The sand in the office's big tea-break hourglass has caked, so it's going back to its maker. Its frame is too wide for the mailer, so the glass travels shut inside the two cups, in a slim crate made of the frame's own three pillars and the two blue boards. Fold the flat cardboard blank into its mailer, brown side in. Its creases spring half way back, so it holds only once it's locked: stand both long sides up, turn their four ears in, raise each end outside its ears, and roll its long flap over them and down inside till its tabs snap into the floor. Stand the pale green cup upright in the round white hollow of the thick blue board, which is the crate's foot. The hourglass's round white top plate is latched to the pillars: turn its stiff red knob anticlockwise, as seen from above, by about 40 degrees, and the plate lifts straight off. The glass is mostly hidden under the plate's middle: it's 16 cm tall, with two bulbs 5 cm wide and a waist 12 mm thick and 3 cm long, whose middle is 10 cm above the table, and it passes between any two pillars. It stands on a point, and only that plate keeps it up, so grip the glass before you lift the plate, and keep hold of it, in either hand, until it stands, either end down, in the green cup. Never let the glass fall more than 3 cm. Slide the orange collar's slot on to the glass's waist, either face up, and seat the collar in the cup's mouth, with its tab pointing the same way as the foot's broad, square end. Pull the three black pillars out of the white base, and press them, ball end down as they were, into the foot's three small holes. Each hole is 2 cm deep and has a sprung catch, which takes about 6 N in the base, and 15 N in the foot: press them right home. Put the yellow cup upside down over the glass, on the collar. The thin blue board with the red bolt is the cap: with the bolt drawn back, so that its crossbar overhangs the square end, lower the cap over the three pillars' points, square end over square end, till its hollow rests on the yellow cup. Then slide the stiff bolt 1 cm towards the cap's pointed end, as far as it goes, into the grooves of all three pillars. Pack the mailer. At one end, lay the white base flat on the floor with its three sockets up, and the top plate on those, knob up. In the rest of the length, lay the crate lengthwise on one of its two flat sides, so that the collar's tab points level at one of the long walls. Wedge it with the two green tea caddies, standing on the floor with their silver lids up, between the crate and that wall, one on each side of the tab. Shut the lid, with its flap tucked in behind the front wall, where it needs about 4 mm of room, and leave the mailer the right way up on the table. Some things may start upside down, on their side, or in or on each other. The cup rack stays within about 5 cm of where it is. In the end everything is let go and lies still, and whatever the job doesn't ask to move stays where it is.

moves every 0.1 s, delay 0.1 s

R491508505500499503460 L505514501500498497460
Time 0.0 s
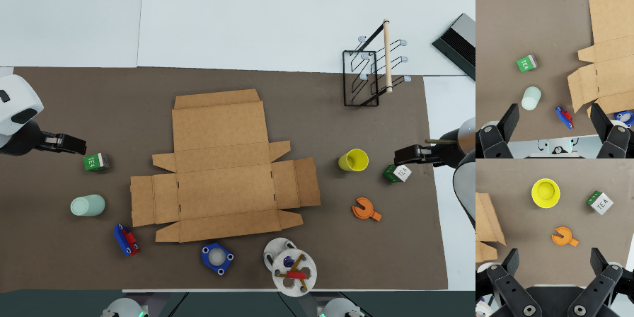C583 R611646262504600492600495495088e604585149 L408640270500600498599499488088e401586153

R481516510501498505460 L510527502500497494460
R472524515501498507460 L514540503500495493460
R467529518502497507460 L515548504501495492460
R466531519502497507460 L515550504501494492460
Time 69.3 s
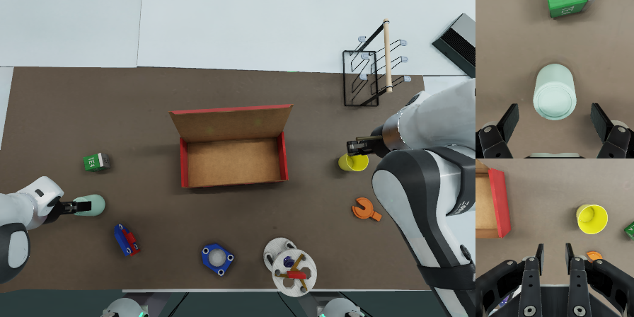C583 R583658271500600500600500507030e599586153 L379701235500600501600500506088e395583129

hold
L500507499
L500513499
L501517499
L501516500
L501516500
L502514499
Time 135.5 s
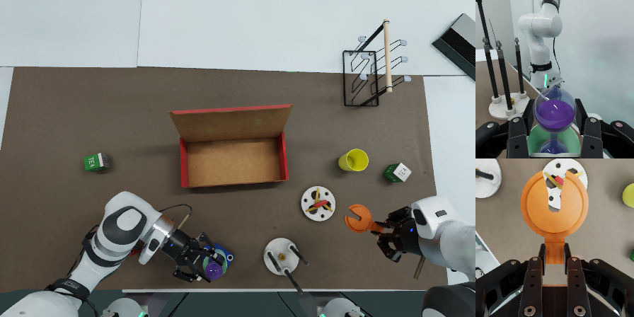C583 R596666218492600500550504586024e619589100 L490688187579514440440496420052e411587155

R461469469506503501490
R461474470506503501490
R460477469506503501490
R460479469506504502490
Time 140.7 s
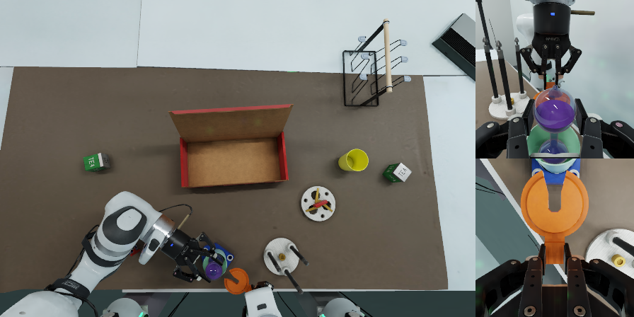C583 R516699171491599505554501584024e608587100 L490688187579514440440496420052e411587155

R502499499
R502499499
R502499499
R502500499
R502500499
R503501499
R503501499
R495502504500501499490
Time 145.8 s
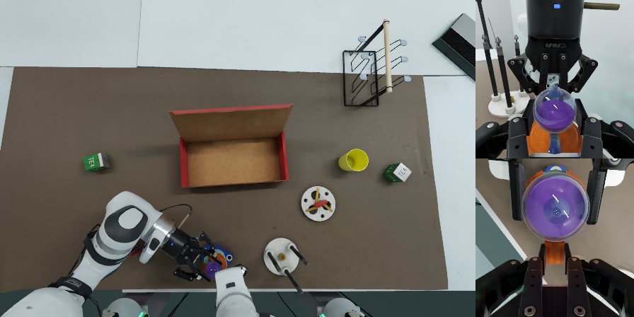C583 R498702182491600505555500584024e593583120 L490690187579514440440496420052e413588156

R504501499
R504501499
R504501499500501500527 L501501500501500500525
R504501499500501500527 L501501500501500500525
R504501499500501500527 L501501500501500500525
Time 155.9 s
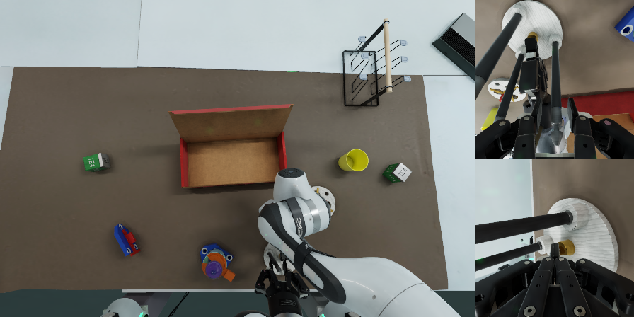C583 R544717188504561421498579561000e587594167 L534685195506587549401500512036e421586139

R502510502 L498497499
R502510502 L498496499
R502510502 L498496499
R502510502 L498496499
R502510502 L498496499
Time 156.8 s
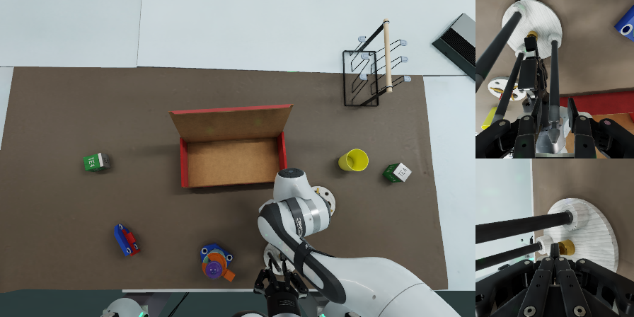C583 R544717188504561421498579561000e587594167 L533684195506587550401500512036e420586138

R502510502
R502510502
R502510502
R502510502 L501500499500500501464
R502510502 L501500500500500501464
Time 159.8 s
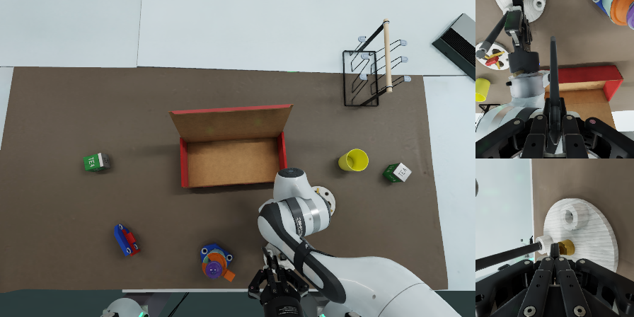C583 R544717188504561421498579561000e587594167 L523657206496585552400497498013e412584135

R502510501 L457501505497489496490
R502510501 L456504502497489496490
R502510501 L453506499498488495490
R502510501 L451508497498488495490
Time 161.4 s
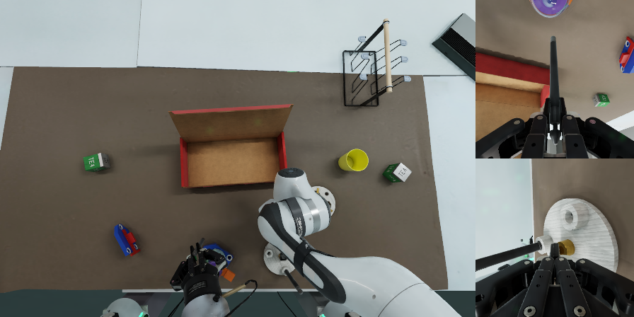C583 R544717188504561421498579561000e587594167 L477665210476586546409496459013e390584123

R502510501 L492512484500495495490
R502510501 L492510486500496495490
R502510501 L493509487500496495490
R502510501 L493508487500496495490
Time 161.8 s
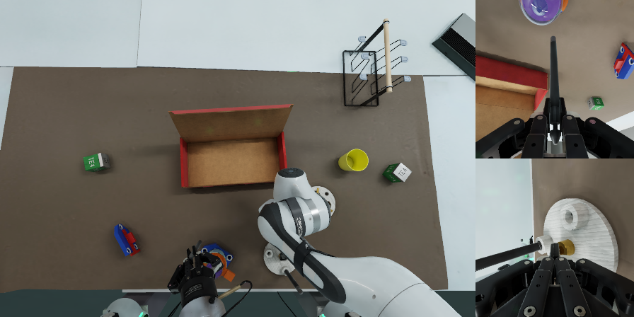C583 R544717188504561421498579561000e587594167 L475668208474585545410496456013e389584122

R502510501 L493508487500496495490
R502510501 L494507488500496495490
R502510501 L496505489500497495490
R502510501 L497504491500498495490
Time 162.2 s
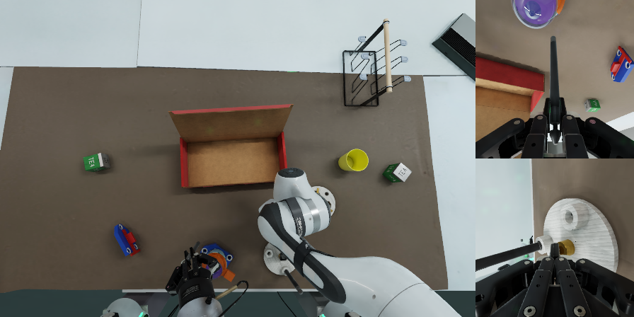C583 R544717188504561421498579561000e587594167 L473669207473585545411496454013e388584121

R502510501 L498503491500498495490
R502510501 L499502492500498495490
R502510501 L500502492500498495490
R502510501 L500502494500499496490
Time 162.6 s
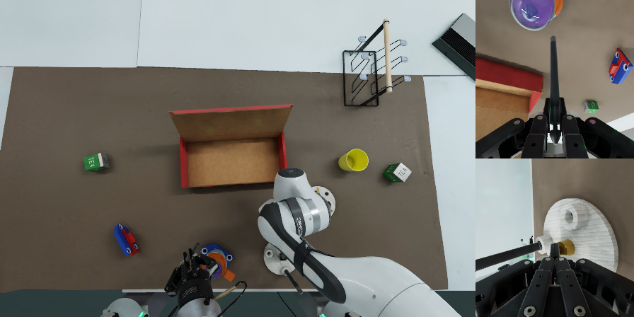C583 R544717188504561421498579561000e587594167 L473669205474586544412497453013e387585120

R502510501 L500501496500500497490
R502510501 L501501498
R502510501
R502510501 L502501501
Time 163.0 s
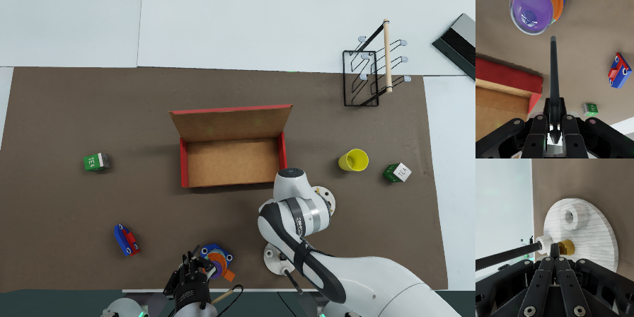C583 R544717188504561421498579561000e587594167 L472669204476586544412500452013e386585118

R502510501 L502501501
R502510501 L502501501
R502510501 L502501501
R502510501 L502501501
R502510501 L502501501
R502510501 L502501501
R502510501 L502501501
R502510501 L505508492500496500490
R502510501 L508513484500492500490
R502510501 L508516481500490501490
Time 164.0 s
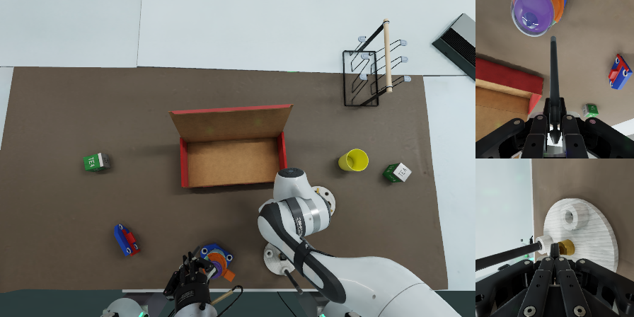C583 R544717188504561421498579561000e587594167 L473670203476587543413501451013e386585118

R502510501 L509518484500493502490
R502510501 L509518488500495503490
R502510501 L506514493500496502490
R502510501 L504511496500497502490
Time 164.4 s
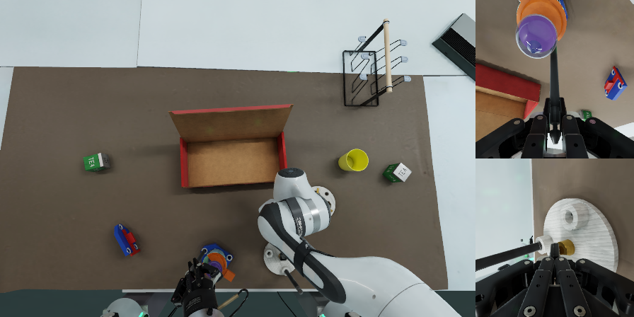C583 R544717188504561421498579561000e587594167 L475675198474587543415501447013e389585118

R502510501 L503509499
R502510501 L502506500
R502510501 L502504500
R502510501 L503503500
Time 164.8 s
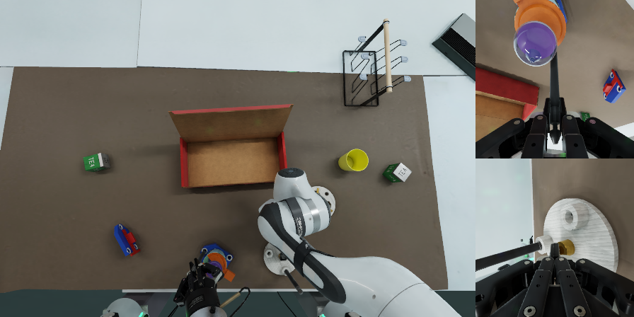C583 R544717188504561421498579561000e587594167 L475677198473587542416500446013e390584119

R502510501 L503503500
R502510501 L503503500
R502510501 L502502500
R502510501 L502501500
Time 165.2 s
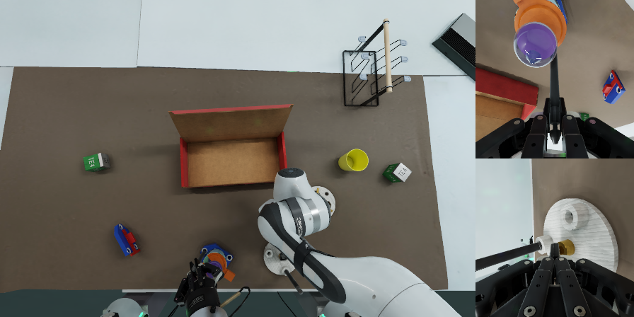C583 R544717188504561421498579561000e587594167 L476677198472587542416500445013e391584120

R502510501 L502500501
R502510501 L502498501
R502510501 L502498502
R502510501 L502500502
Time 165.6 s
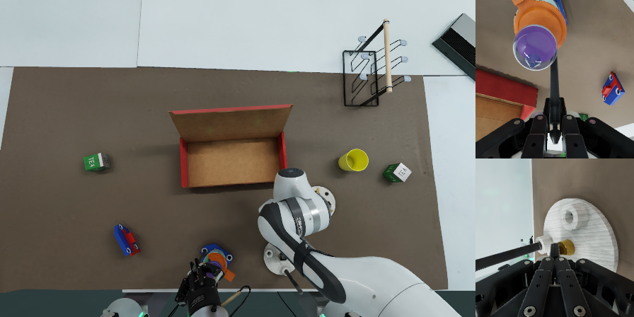C583 R544717188504561421498579561000e587594167 L476678198472587541417499445013e391584120

R502510501 L501503501
R502510501 L500506501
R502510501 L500508502
R502510501 L500509502
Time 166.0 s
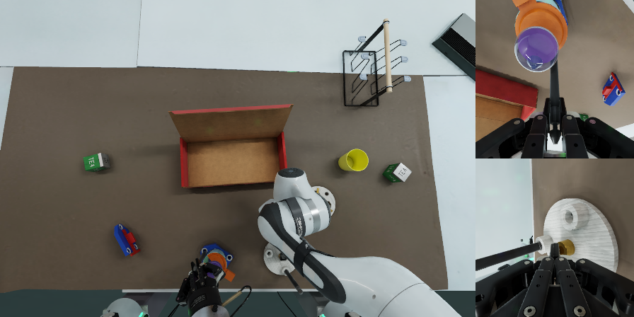C583 R544717188504561421498579561000e587594167 L476679198472587541417499444013e392584120

R502510501 L499510502
R502510501 L499508502
R502510501 L499508501
R502510501 L499507501
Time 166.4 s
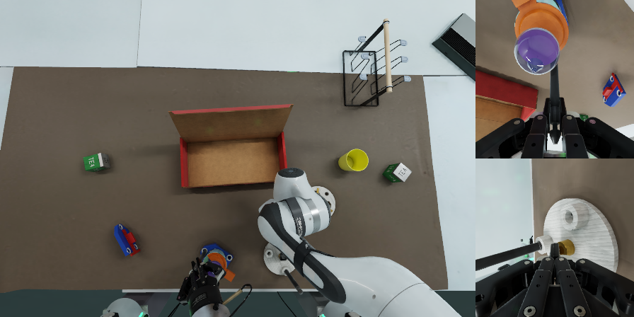C583 R544717188504561421498579561000e587594167 L476680198471586541417499444013e392584121

R502510501 L499507501
R502510501 L499507501
R502510501 L499507501
R502510501 L499506501
R502510501 L499504501
R502510501
R502510501 L498498501
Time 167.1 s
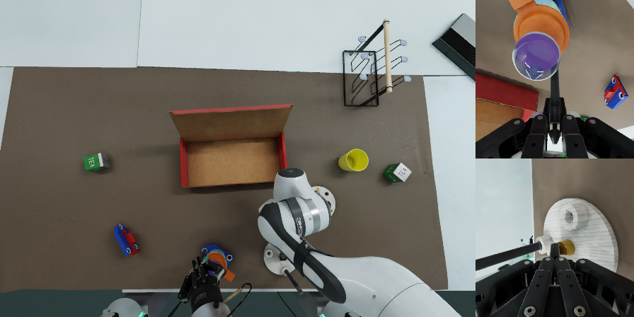C583 R544717188504561421498579561000e587594167 L477682198472586542417499445013e393584121

R502510501 L498498501
R502510501 L498498501
R502510501 L498498501
R502510501 L498498501
R502510501 L498498501
R502510501 L498498501
R502510501 L498498501
R502510501 L498498501
R502510501 L496502499
R502510501 L494506498
R502510501 L493510497
R502510501 L492512496
R502510501 L491515495
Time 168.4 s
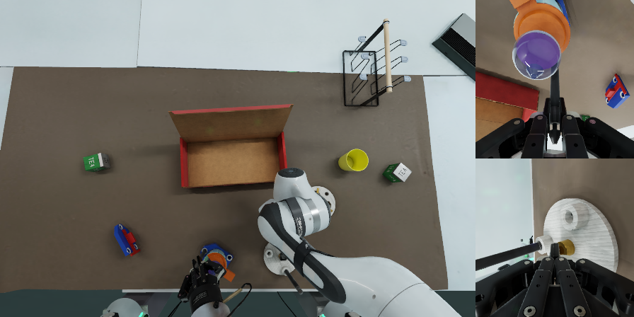C583 R544717188504561421498579561000e587594167 L476682198472586543416500445013e393584121

R502510501 L490517493
R502510501 L489520492
R502510501 L489523491
R502510501 L489522492
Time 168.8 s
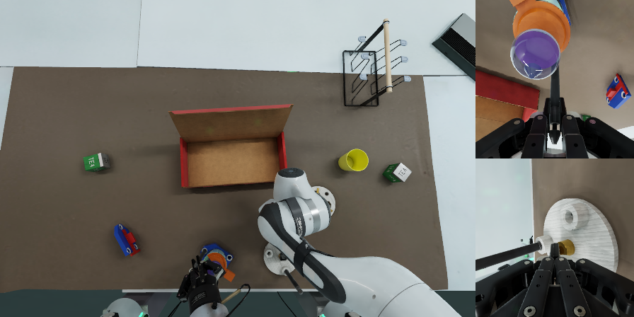C583 R544717188504561421498579561000e587594167 L476683198473586544416501446013e392584121

R502510501 L490518492
R502510501 L491514493497499501490
R502510501 L492514493497499501490
R502510501 L492514493497499501490
R502510501 L492514493497499501490
R502510501 L492514493497499501490
R502510501 L492514493497499501490
R502510501 L492514493497499501490
R502510501 L492514493497499501490
R502510501 L492514493497499501490
R502510501 L492514493497499501490
R502510501 L492514493497499501490
R502510501 L492514493497499501490
R502510501 L492514493497499501490
R502510501 L492514493497499501490
R502510501 L494511495497499501490
R502510501 L497509496497499501490
R502510501 L499506498497499501490
R502510501 L502504500497499501490
R502510501 L502504500497499501518
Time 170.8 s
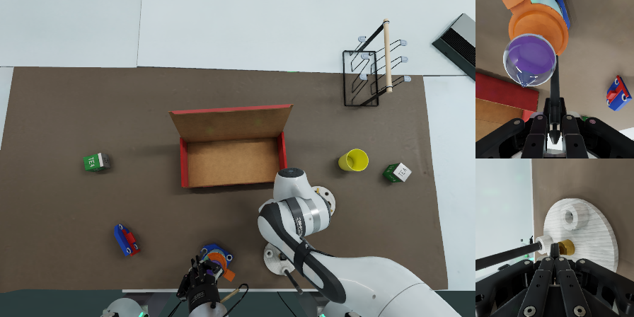C583 R544717188504561421498579561000e587594167 L475684198473586544416501446013e392584121

R502510501 L502504500497499501518
R502510501 L502504500497499501518
R502510501 L502504499497499501508
R502510501 L502504499
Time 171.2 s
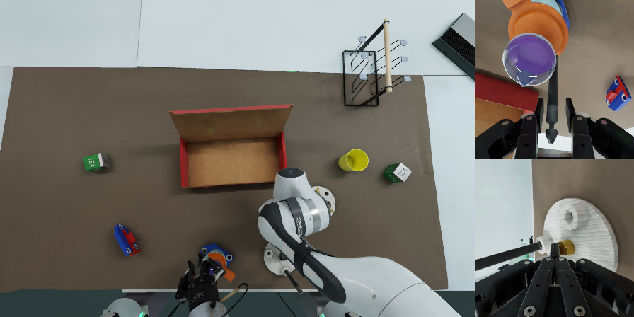C583 R544717188504561421498579561000e587594167 L475684198473586544416501446031e392584121

R502510501 L503502499
R502510501 L503501499
R502510501 L503499499
R502510501 L502499498
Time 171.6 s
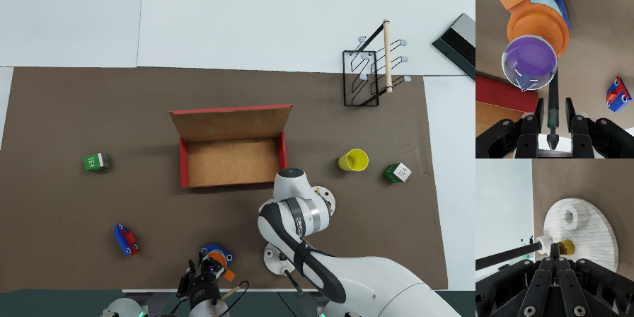C583 R544717188504561421498579561000e587594167 L476685199472586543416500445031e393584122

R502510501 L500499497
R502510501 L499499498
R502510501 L501489494
R502510501 L504480490
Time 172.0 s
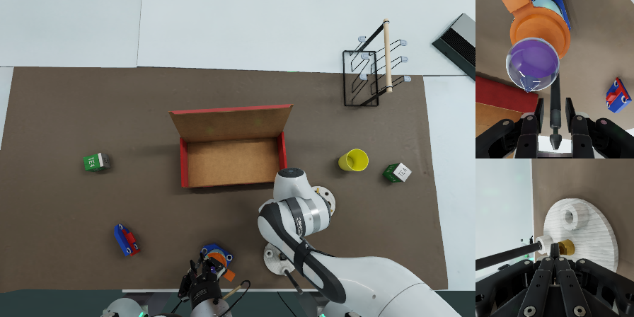C583 R544717188504561421498579561000e587594167 L476685198472587541417499445031e394584122

R502510501 L509467484
R502510501 L513457478
R502510501 L521452471502506499506
R502510501 L527450467502511499506
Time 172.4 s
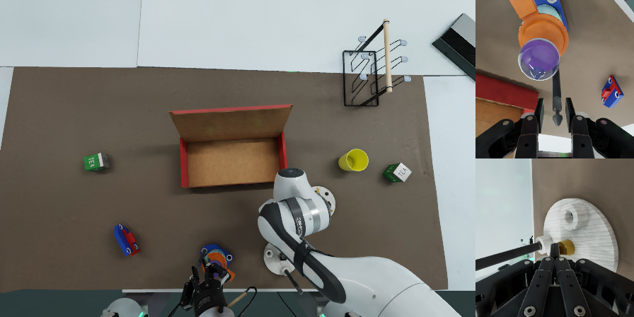C583 R544717188504561421498579561000e587594167 L481676194471587540416498445031e394584122

R502510501 L531458468502514499506
R502510501 L533466471502514499500
R502510501 L532475476502512499500
R502510501 L534482479501511499500
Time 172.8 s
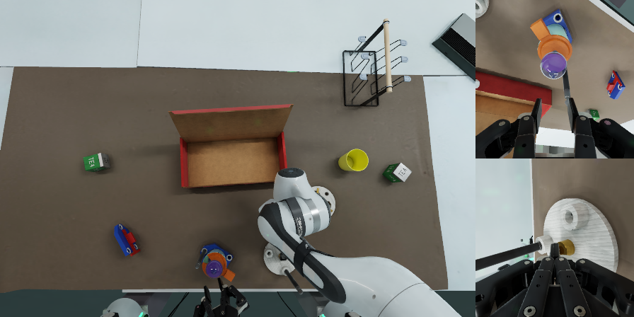C583 R544717188504561421498579561000e587594167 L491664186478587545410499457036e394584121

R502510501 L538487480501511500500
R502510501 L541491481500511500500
R502510501 L545494482500511501500
R502510501 L548496483500511501500
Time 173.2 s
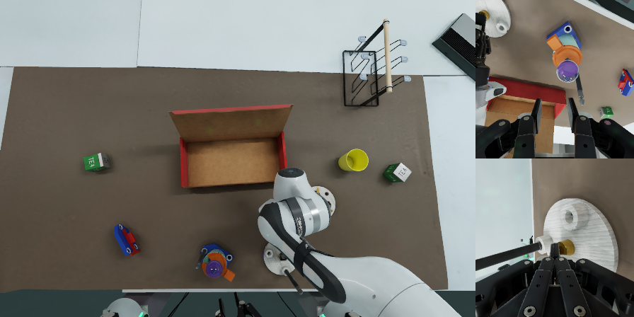C583 R544717188504561421498579561000e587594167 L502660180484587547405500468036e397583123

R502510501 L547496485501511501500
R502510501 L549498487502511501500
R502510501 L550498489503512500500
R502510501 L549498491504512500500
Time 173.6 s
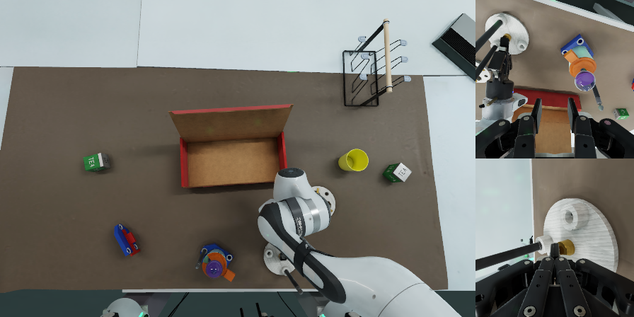C583 R544717188504561421498579561000e587594167 L515660174489588546402499478036e405583127

R502510501 L551500493504512500500
R502510501 L553502494504513499500
R502510501 L552503495504513499500
R502510501 L552509498504513499500
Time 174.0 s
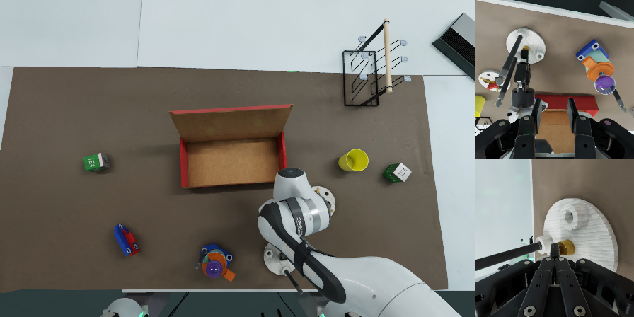C583 R544717188504561421498579561000e587594167 L528661171493588546401498489036e414584131

R502510501 L552513500504513499500
R502510501 L550516501504513498500
R502510501 L543523507504515498500
R502510501 L536528511504516498500
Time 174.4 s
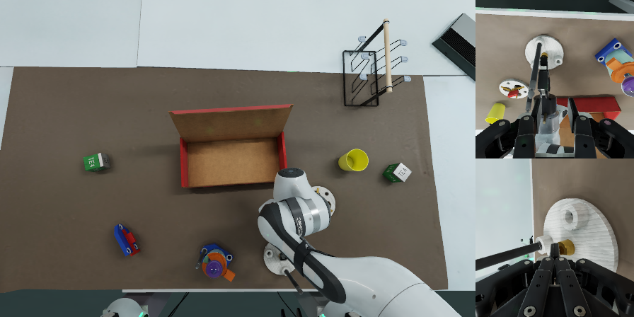C583 R544717188504561421498579561000e587594167 L541667171499589546400499501036e422586135

R502510501 L524520510504513498500
R502510501 L514519514505508498500
R502510501 L507518516505505498500
R502510501 L504518515505504498500
